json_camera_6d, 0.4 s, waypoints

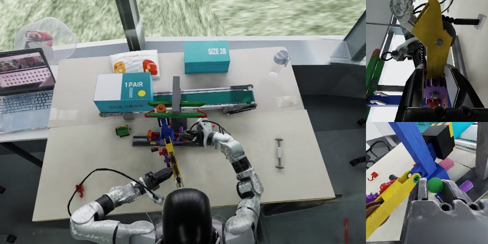R 1 50 1018, -87 -15 47, 48 -52 71, 16. L -43 182 960, 86 -46 24, 3 51 86, 24. Camera 1063, -2 -45 -90
{"right": {"position": [0.001, 0.050, 1.018], "rotation": [-0.140, -0.840, -0.524, 0.476, -0.521, 0.708], "gripper": 0.016}, "left": {"position": [-0.043, 0.182, 0.960], "rotation": [0.512, 0.733, -0.448, 0.032, 0.505, 0.862], "gripper": 0.024}}

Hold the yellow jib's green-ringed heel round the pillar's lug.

{"right": {"position": [0.001, 0.049, 1.018], "rotation": [-0.137, -0.847, -0.514, 0.477, -0.511, 0.715], "gripper": 0.000}, "left": {"position": [-0.048, 0.177, 0.964], "rotation": [0.504, 0.740, -0.445, 0.025, 0.503, 0.864], "gripper": 0.000}}
